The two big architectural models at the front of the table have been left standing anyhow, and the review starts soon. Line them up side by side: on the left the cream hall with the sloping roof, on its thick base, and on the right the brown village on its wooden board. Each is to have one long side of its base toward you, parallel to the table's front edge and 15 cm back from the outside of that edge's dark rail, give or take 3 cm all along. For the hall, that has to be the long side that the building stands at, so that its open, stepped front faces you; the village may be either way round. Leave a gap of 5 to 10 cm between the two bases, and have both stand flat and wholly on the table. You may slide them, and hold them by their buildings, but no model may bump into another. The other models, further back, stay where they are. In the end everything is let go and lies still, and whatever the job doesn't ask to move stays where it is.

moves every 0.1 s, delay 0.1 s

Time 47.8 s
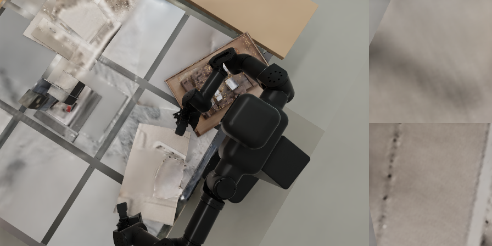C584 R494832275475589461407489536000e563761352 L423832143493600496597508523000e493720151

R506498482e503510491 L487501497
R504497487 L493501497
R502497487498499501500 L493501497499501502500
R501497486 L490501497499501503500
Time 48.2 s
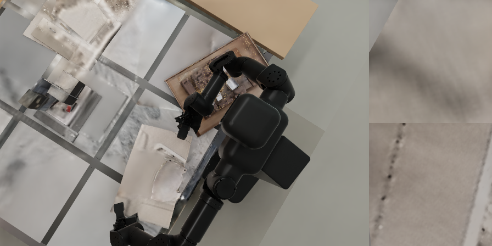C584 R497832270476589460407490535000e563764349 L418831142490599494597511522000e489720154

R503497483 L488501496498501503500
R504497483499499502500 L487501496498501502500
R504498483 L488501496498501502500
R503498485 L489501496499501502500
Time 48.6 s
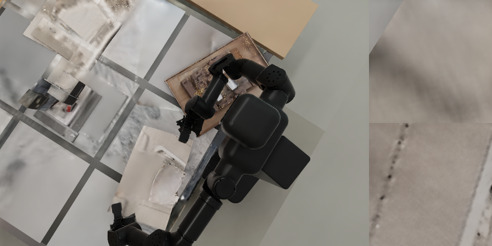C584 R498831265475588460407489534000e563765346 L412832141485599493597516520000e485720156

R502498486498500501500 L490501496499500502500
R502497487 L488500495499500502500
R502497488 L489500495499501502500
R502495498 L495497491499500501500
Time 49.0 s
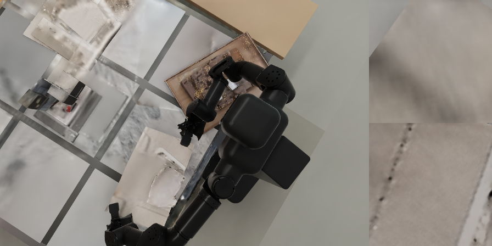C584 R500831260475587458407489534000e563767344 L407832141482598493596519519000e482721160

R503493508 L501494487500498500500
R502495512 L501494487
R500496516501502500500 L502493488499497500500
R501495518502503499500 L505492490
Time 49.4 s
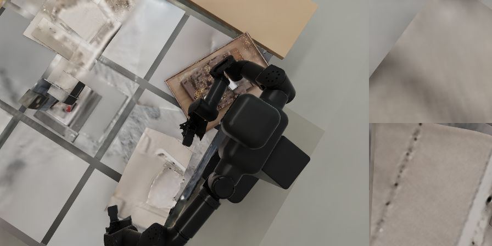C584 R503829260475587457406490534000e565767346 L407830138482598493596519521000e482721159

R501495519502503499500 L507491490500497499500
R501494518 L507491491501497499500
R501495519501503499500 L506491491500497499500
R501495520502504499500 L508492491500497499500
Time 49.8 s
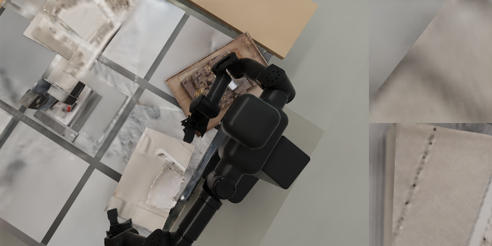C584 R505828265476588458407492535000e567766349 L410827135484598493596517524000e486720156

R499496515501503500500 L504494494
R500496514501503499500 L506495494500498500500
R502496516501504498500 L509494494500498499500
R502495517502504499500 L512493493501497499500
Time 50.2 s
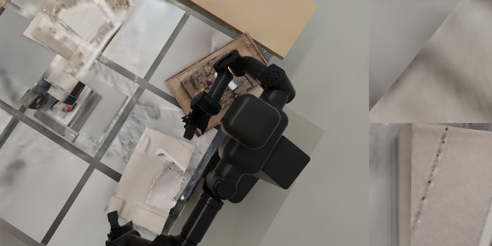C584 R507826270477588459408493538000e569765351 L413824133486599493595516526000e490720153

R503495517502504499500 L510492494500497499500
R503495517501504499500 L511493494500497499500
R503495518501504498500 L510493495501498499500
R503495519502504498500 L511493493501497499500
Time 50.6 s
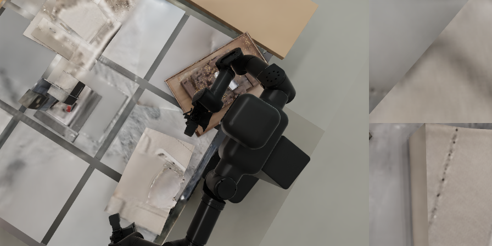C584 R509824275477589461409495542000e572765354 L418821131488599494595513530000e496720149

R502495517502504499500 L510493493
R503495516502504499500 L511495495500498499500
R503495517502504498500 L512497495
R502495517501505498500 L514497494500498499500
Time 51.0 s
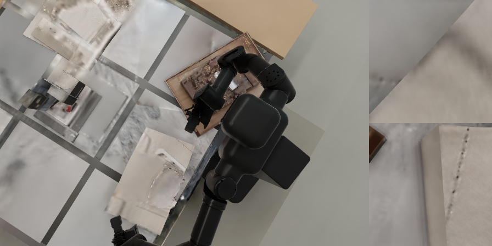C584 R512822280479591464411497545000e574764355 L422819129490599495594512532000e501721146

R502495518501505499500 L516497493500497498500
R504495518502504499500e505494509 L514497494
R504495518502504498500e503493509 L514498495500498499500
R501494519502505499500 L515498494
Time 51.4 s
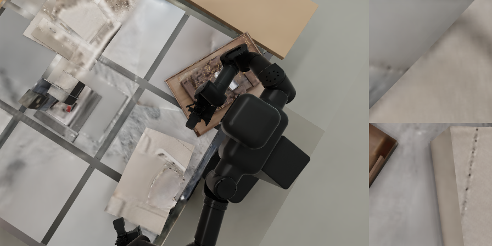C584 R515820284480592465413500549000e577763358 L427818128492600495593509535000e506721143

R500494520502505499500 L515497493500498498500
R501497513502503499500 L509498495
R501497513502503500500 L509500495
R503497514501504499500 L514500495500498499500
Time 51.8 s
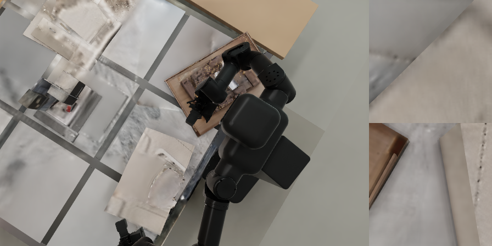C584 R516818289481593467415501553000e578762359 L432817128493600496593507536000e510721142

R504497517502505498500e505494508 L517500493
R504496518502505498500e504493508 L516499494500498499500
R501495521502505499500 L516500495
R502495520502505499500 L516500494500498498500
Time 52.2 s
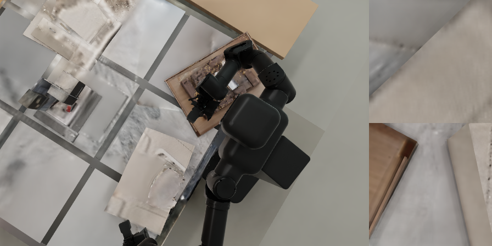C584 R519817293482593469418503557000e580761361 L437817127495600497592506538000e515721140

R505496517502504499500 L516500494
R502495519503504499500 L516499494500498499500
R503496520503505499500 L517500495
R502497521503505499500 L516500496500498499500
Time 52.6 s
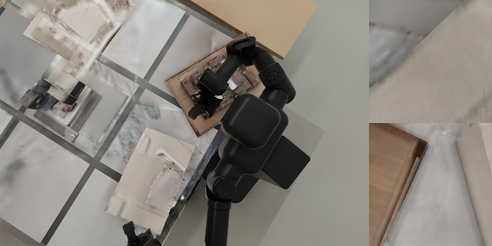C584 R522815298483594471420505560000e582758364 L443817126496600499592504540000e520720139

R504499521502505499500 L516500496
R504498520502505499500 L516500496500498499500
R505498518502505499500 L517500495500497498500
R506498518502505498500 L517500496500497498500
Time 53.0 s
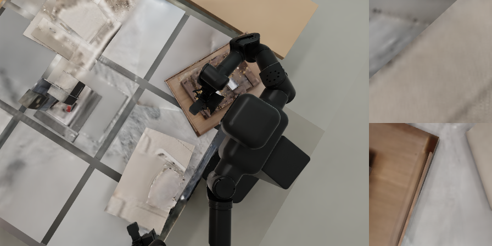C584 R525814303484595473424506565000e585755367 L449817125498600500591502542000e525720138

R506499519503505498500e506488509 L517500496
R504499520503505499500 L516500496500498499500
R504499519503505499500 L515500497499497499500
R506500518502505499500 L516500498499497500500
